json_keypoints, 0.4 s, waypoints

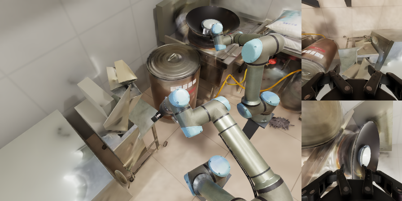R 666 -606 1007, 46 -62 -64, 32 -55 77, 57. L 377 357 1129, 48 -2 -88, 3 100 -1, 87. Camera -48 706 1952, 51 -36 -78, -70 -70 -13
{"right": {"points": [610.7, -532.2, 1083.3, 654.1, -584.8, 977.3, 678.6, -627.6, 1036.6]}, "left": {"points": [318.9, 359.1, 1234.3, 378.4, 410.3, 1128.8, 375.2, 303.2, 1129.5]}}

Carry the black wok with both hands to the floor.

{"right": {"points": [623.2, -538.8, 1080.0, 665.9, -590.1, 973.0, 686.5, -636.5, 1031.4]}}
